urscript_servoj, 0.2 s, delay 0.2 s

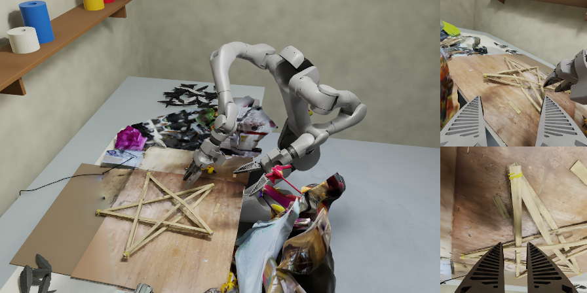R joints 44 11 -132 -96 3 -24 50, 556 107 83, 56 -3 -82, 8 100 1, 47. L joints 142 -18 -10 -167 -16 31 -11, 343 273 143, 91 3 -41, 15 -95 28, 119. Camera 887 1488 1247, -28 -78 -56, -94 34 0
servoj([0.7715, 0.1972, -2.3049, -1.6756, 0.0476, -0.4228, 0.8731]) # right
rq_move(155) # right
servoj([2.4803, -0.3130, -0.1820, -2.9079, -0.2817, 0.5449, -0.1934]) # left
rq_move(2) # left

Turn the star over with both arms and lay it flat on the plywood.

servoj([0.7389, 0.1774, -2.2877, -1.6660, -0.0289, -0.3998, 0.9015]) # right
rq_move(154) # right
